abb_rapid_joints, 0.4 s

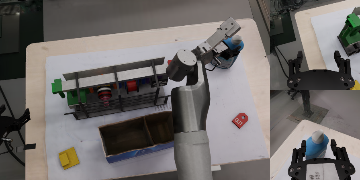R joints 39 -9 6 -63 11 22 -67, 614 -388 203, 44 -80 -40, -88 -48 0, 55. L joints 7 28 -16 -117 -13 55 -32, 469 318 190, 80 -24 -55, -28 -96 0, 70. Camera 175 -16 1030, 35 -5 -93, -13 -99 0
T_ROB_R: MoveAbsJ [39.1,-9.2,5.9,-62.6,11.3,22.3,-66.6], vmax, fine, tool0;
T_ROB_R: g_MoveTo 55.3;
T_ROB_L: MoveAbsJ [7.5,27.5,-16.5,-116.7,-13.2,54.8,-31.7], vmax, fine, tool0;
T_ROB_L: g_MoveTo 69.8;

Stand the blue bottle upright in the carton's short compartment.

T_ROB_R: MoveAbsJ [42.8,-7.7,7.8,-57.1,12.8,20.9,-66.5], vmax, fine, tool0;
T_ROB_R: g_MoveTo 54.8;
